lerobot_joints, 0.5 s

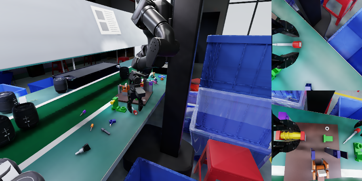R joints 0 -38 65 -133 56 66 80, 120 -70 112, -18 23 -96, 98 12 -16, 24. L joints 50 35 -15 -134 161 -68 25, 27 278 32, 0 -3 -100, 70 71 -2, 54. Camera -341 1039 533, 40 -83 -38, -90 -43 0
{"right_j1.pos": -0.4, "right_j2.pos": -37.8, "right_j3.pos": 65.4, "right_j4.pos": -132.6, "right_j5.pos": 56.1, "right_j6.pos": 65.5, "right_j7.pos": 80.0, "right_grip.pos": 23, "left_j1.pos": 50.4, "left_j2.pos": 35.4, "left_j3.pos": -15.0, "left_j4.pos": -133.7, "left_j5.pos": 160.8, "left_j6.pos": -68.5, "left_j7.pos": 25.1, "left_grip.pos": 52}

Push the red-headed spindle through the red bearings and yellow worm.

{"right_j1.pos": -0.4, "right_j2.pos": -37.8, "right_j3.pos": 65.4, "right_j4.pos": -132.6, "right_j5.pos": 56.1, "right_j6.pos": 65.5, "right_j7.pos": 80.0, "right_grip.pos": 0, "left_j1.pos": 53.1, "left_j2.pos": 42.2, "left_j3.pos": -19.2, "left_j4.pos": -141.7, "left_j5.pos": 150.7, "left_j6.pos": -78.0, "left_j7.pos": 26.5, "left_grip.pos": 53}
